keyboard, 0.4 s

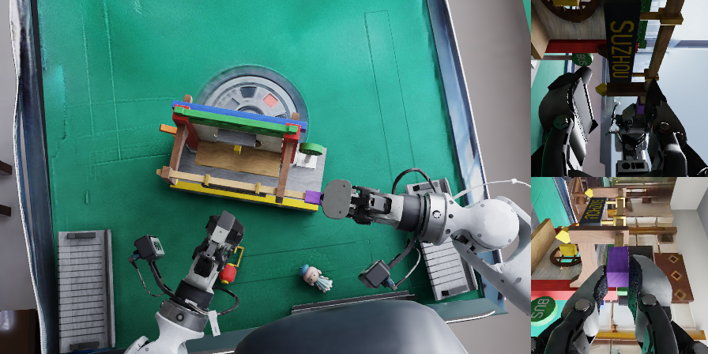R 92 885 120, -99 0 16, 0 -100 -1, 18. L -60 927 93, 41 -2 91, -3 -100 -1, 43. Camera 1147, 0 98 17, 100 0 0

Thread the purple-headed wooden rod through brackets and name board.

R> a8 w1 x18
